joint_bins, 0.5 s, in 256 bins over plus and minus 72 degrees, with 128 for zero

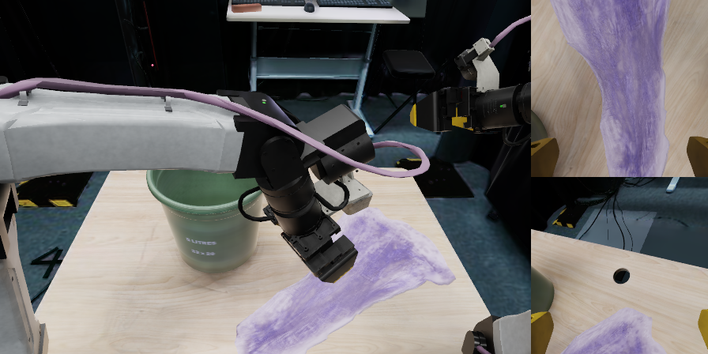R joints -17 75 71 -43 -42 -18, 352 -304 273, 69 49 -54, 42 -87 -25, 94. L joints -70 103 91 -55 -5 -10, 160 -80 164, 21 -33 -92, -86 -52 -1, 83. Camera -168 9 563, 77 -3 -63, -2 -100 2

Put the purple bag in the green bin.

122 129 143 113 140 130 255 130 149 137 131 129 124 207
